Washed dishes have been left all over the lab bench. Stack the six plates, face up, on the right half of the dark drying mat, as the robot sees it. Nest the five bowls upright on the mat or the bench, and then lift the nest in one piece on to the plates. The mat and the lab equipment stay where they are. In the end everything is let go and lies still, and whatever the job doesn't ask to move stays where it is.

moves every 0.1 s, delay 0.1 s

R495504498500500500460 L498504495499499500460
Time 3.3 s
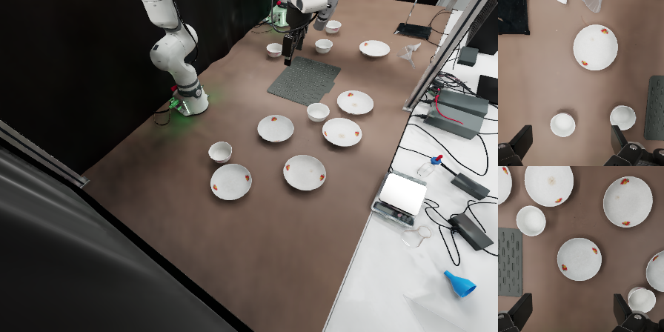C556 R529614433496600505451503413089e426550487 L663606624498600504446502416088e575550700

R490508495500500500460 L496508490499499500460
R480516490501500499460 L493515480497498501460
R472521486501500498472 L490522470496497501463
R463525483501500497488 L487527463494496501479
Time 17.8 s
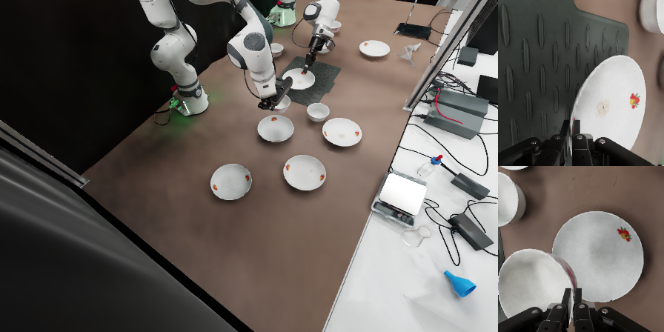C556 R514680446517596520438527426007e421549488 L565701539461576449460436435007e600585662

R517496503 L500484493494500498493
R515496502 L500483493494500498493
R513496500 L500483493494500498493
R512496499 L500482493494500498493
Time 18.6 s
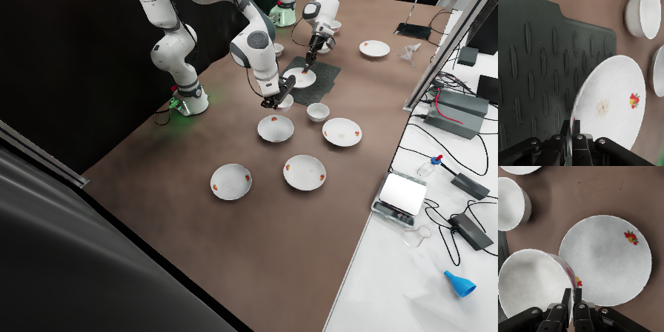C556 R517679448518596520437527427007e422549488 L565698536462574444459433438007e600585662

R502500499 L500500505
L501501505
R498500499 L501500504
R497499499 L500499502
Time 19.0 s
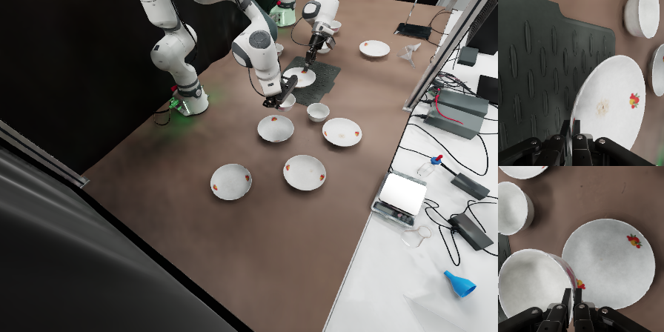C556 R519679448518596521437528428007e423549488 L565698536462574444459433438007e600584662

R498499500 L500498501
R498499500 L500497501
R498499501 L500498501
R498499501 L501498501
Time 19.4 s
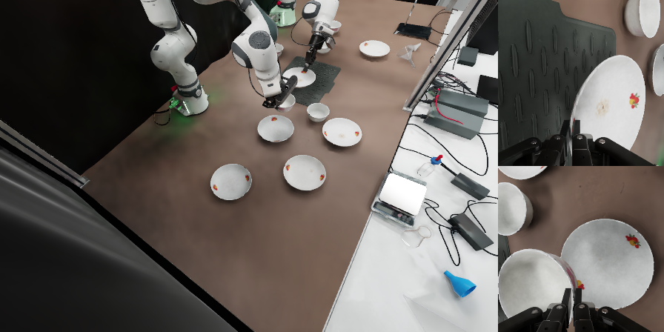C556 R519679447518596521437528428007e423549487 L565698537462574444459433438007e600584663

R498499501
R498499501
R499499501
R499498501
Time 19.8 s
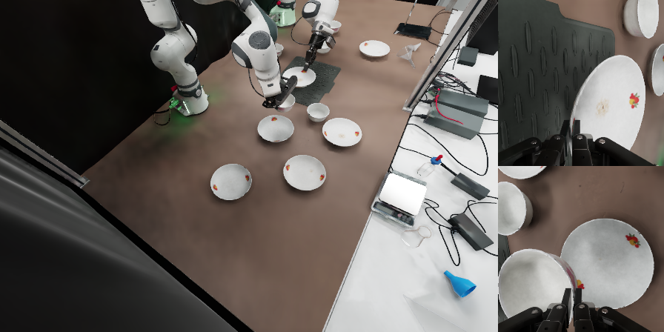C556 R518679447518596521436528428007e423549488 L565697537463574444459433439007e600584663

R499498501
hold
hold
hold
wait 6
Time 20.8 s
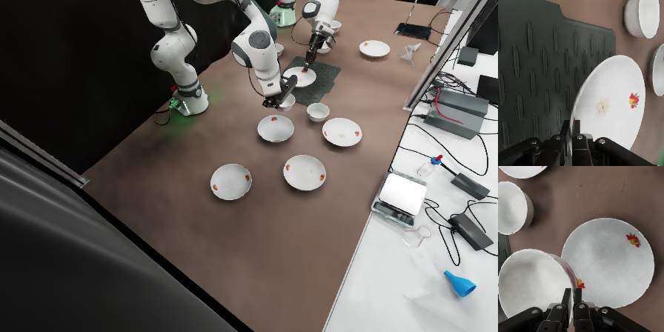C556 R518679447518596521437528428007e423549488 L565697537463574444459433438007e600584663

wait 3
L498508498501500500493
L496515496503500501493
L496522496
L496526494
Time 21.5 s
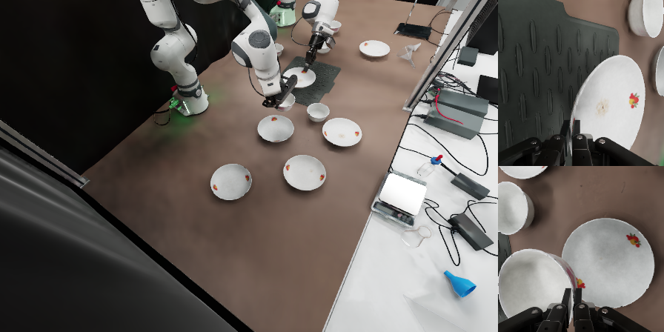C556 R518679448518596521437528428007e423549488 L565699538463575446459434437007e600584662

L497525492
L497524490
L498521488
L498519487
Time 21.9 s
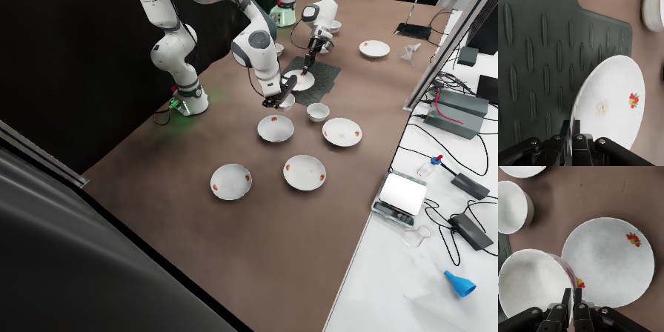C556 R518679448518596521437528428007e423549488 L565704539463577448459436435007e599585661

L498515487
L498512487497501500493
L498510488497501500493
L498509488497501499493
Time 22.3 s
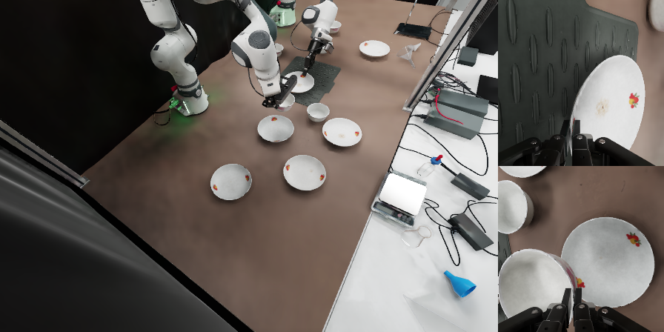C556 R518679448518596521437528428007e423549488 L565706539462577448460436434007e599587660

R505500503 L498508488497501499493
R510500506 L498508489497501500493
R521500513500501500494 L498508490497501500493
R531500519 L499507492497501500493
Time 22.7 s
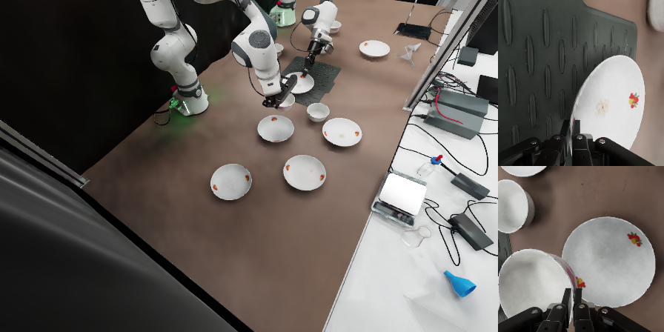C556 R518679449518596521437528427007e423549488 L564707538462577448460436435007e599588659

R541500524500504500494 L500504495498501500514
R549502527500505499494 L500499497498500500514
R547505523500505500494 L499496500499500500514
R549508523500504500494 L500493505
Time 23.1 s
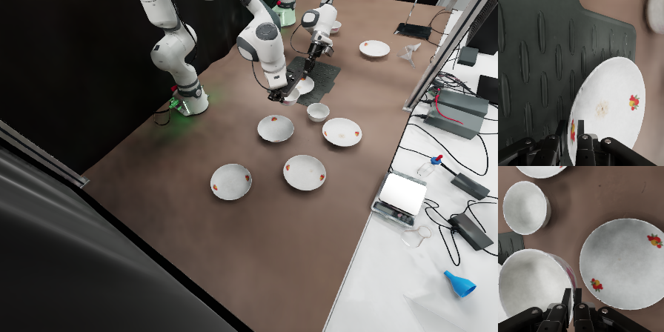C556 R526677456519596521437528428007e425549489 L565708535463575446459434437019e600591658

R550510523500505500494 L502492510
R553510524500505500494 L504490514
R555510526500505500494 L506483519
R555510527500505500494 L507477525
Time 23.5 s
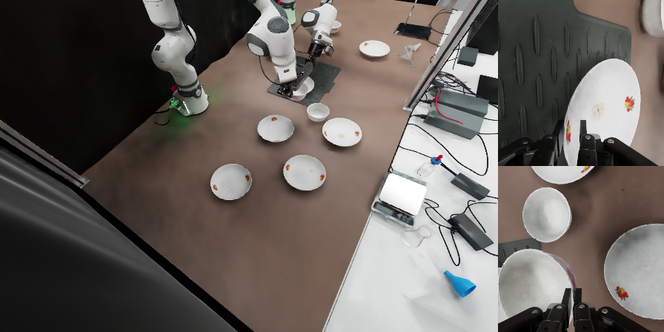C556 R537676463520596520435528429007e430551489 L565707534463575445460433437021e601591658

R555510526500505500494 L508473531
R555510525500505500494 L503469540505503496500
R554510525499504500494 L497465548508505493500
R554511524499504500494 L491464553511507491500
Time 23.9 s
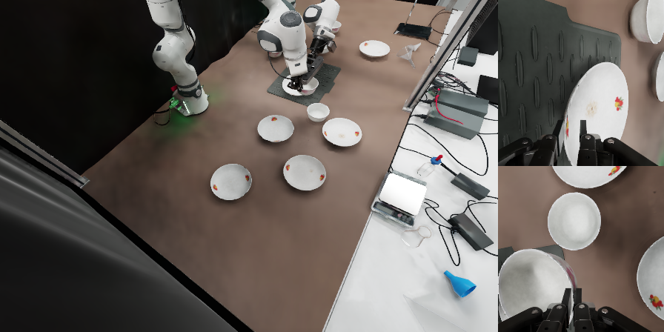C556 R549676472522595521433530432007e437553489 L567701536462573443460432439021e602587662

R554511525499504500494 L482466558514507488523
R555511526499505500494 L478471562516506487523
R555511526499505500494 L475477563517505485522
R556512527499505500494 L475483563517505483509
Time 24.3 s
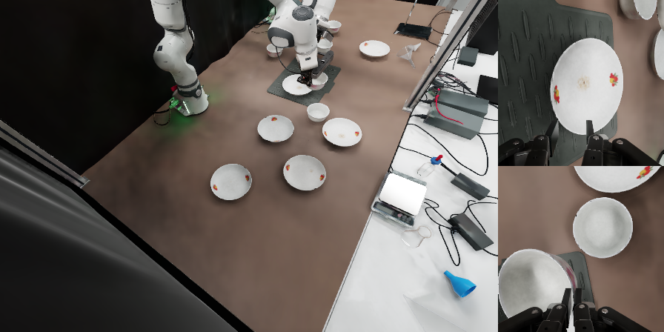C556 R561676480523595520432530434007e444556489 L560692544463579452449439439039e593574666

R556512528499505500494 L478486562517505483500
R555513528499504500494 L481488560517504483500
R555513528499504500494 L484490558516504483500
R555514528499504500494 L486491557515503483500
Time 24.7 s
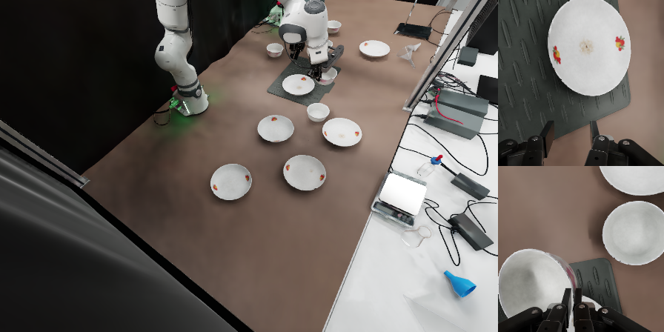C556 R573676488524595519430531436007e452560490 L548688555471589465436455438044e576563670

R554514528499504500494 L487491556515503484500
R554514528499504501494 L487491556515503484500
R553515528499504501494 L488491555514503484500
R552515528498504502494 L489491553514503483500
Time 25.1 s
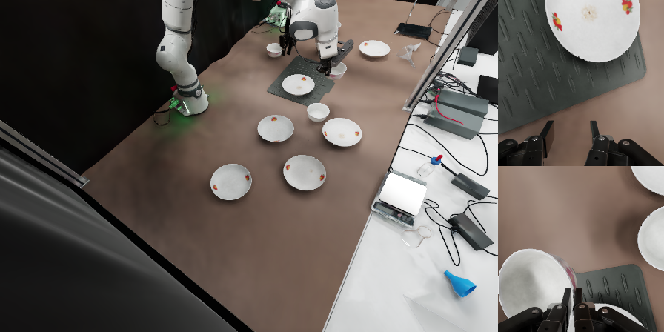C556 R586676497526595519429532438007e460566492 L538687565481596478425471440044e566559674

R546526523498504502494 L488491554514503483500
R540536519498504502494 L487491555514503482500
R534541515498503501494 L490490551512502483500
R525544509498503501494 L490490549512502483500
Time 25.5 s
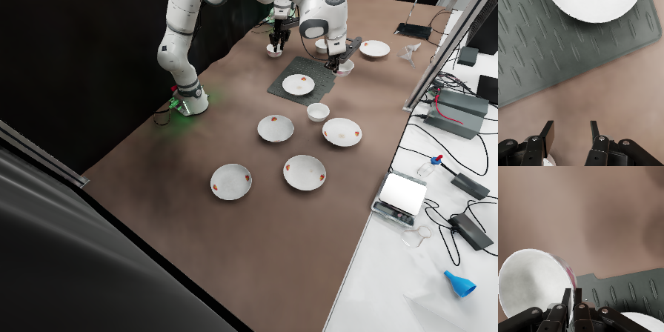C556 R596679504526595519427532440007e467572494 L528687576493599490417489445044e560556677

R520542505498502501494 L490490548511502483500
R516539502498502500494 L489490546511502483500
R514533502498502500494 L487492546511502483500
R512528502498502499494 L489493544510502484500
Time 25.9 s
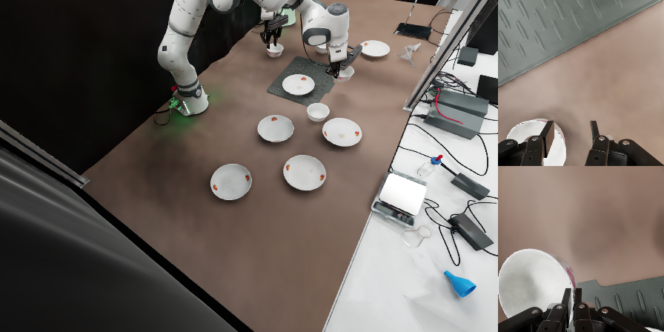C556 R599687505525595519426531440007e473578494 L520687587506600501413505451044e555555678

R511524503498502499494 L492494539509501486500
R510520503 L500495530506499489500
R510517504 L505500525505498491500
R509515504 L508503521504497492500
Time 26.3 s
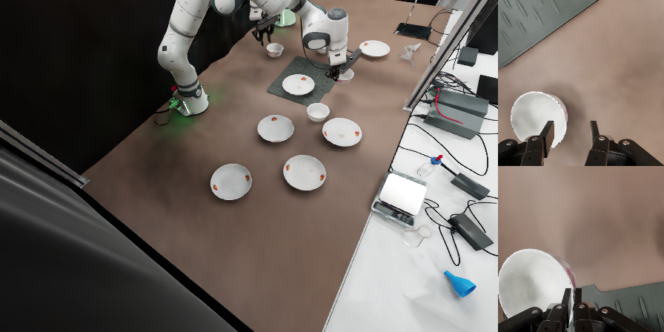C556 R599691505526595518426531441007e474580494 L512686596515599507411517457044e551555679

R509514504 L509506520504497492500
R509514504 L509507520504497492500
R509514504 L508507519504497493500
R508514503 L510504516503496494500
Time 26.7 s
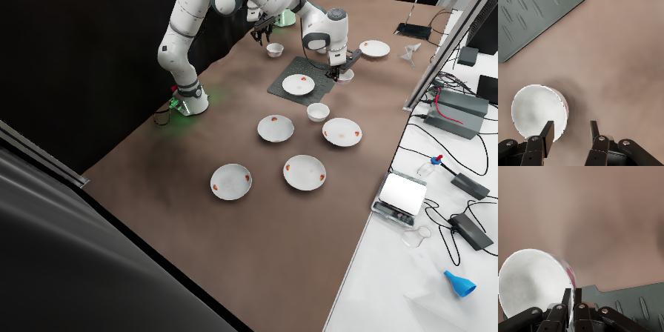C556 R600691505526595518426532441007e474581495 L511688599518598508411520459044e550556678

R507511502 L513504513503496494500
R505506500 L515505512502496495500
R502501498 L516506511502496495500
R500497497 L516507511502495495500
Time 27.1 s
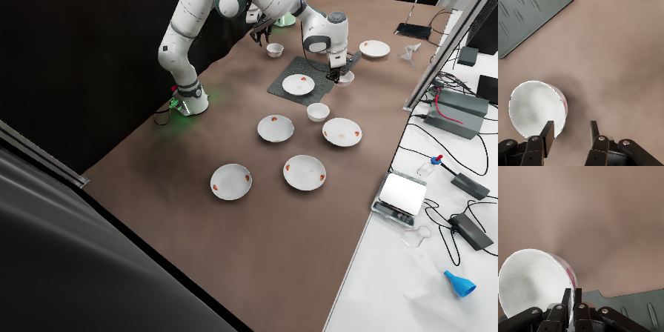C556 R602695506526595517425531441007e477584496 L510690600519598509411521459044e550557677

R498496498 L516505511502495495500
R497497499 L516503510501495495500
R496498500 L515501509501496495500
R496498501 L515500508501496495500
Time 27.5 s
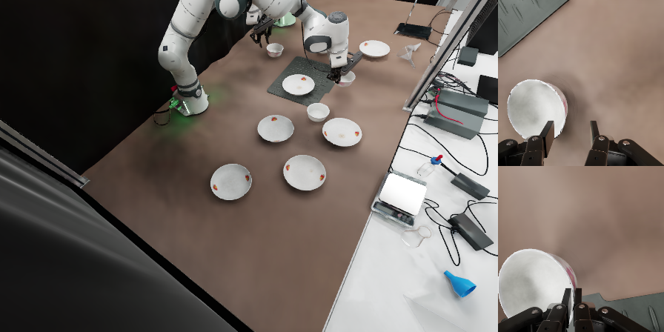C556 R603695506527595516425531441007e477584496 L510691601520597510411522459044e550557676

R496498501 L515499508501496496500
R496498501 L515499508501496496500
R496498501 L514499508501496496500
R496498501 L512499507500497497500
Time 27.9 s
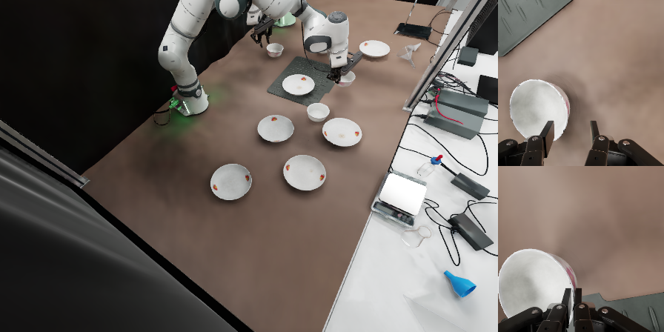C556 R603695505527595516425531441007e477584496 L511692601521597511412524458044e550557676

R496498501 L508498506
R495499501 L504497504
R496500500 L503496502
R496500500 L502495501
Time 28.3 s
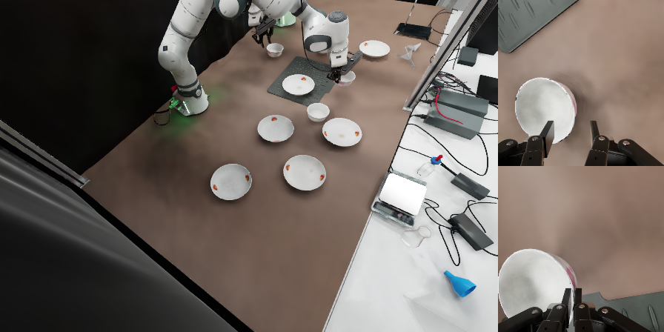C556 R602694506527595516425531441007e477584496 L513693603522597513414526456044e550557676

R498500500 L502495501
L501496501
L500497501
L499499500
